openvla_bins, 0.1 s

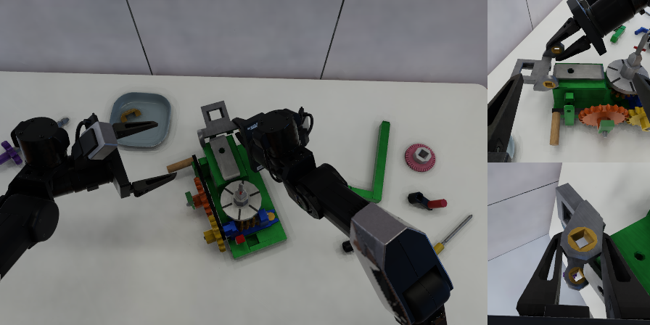R -10 -65 868, -51 -42 75, 20 79 58, 31. L -142 -19 743, 90 -27 35, 39 86 -34, 97. Camera 894, 0 -38 -93

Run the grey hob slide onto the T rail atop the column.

128 128 128 128 128 128 0 128 128 128 128 128 128 254
